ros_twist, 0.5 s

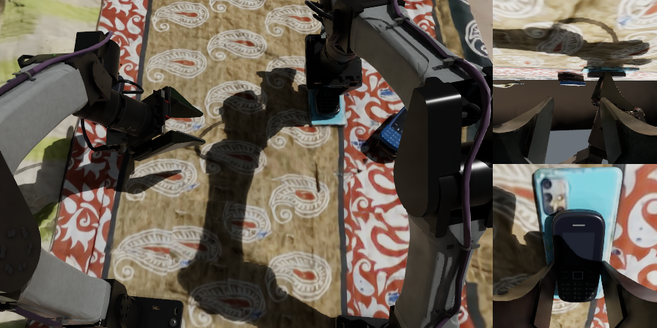R 462 -112 28, 33 1 -94, 8 -100 2, 48. L 327 136 85, 10 -58 -81, 98 18 0, 52. Camera 57 -2 646, 35 6 -94, 8 -100 -4

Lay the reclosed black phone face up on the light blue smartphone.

right_twist: {linear: {x: 0.000, y: 0.001, z: -0.006}, angular: {x: 0.00, y: 0.01, z: 0.00}}
right_gripper: {position: 0.072}
left_twist: {linear: {x: 0.000, y: 0.000, z: 0.000}, angular: {x: 0.00, y: 0.00, z: 0.00}}
left_gripper: {position: 0.052}
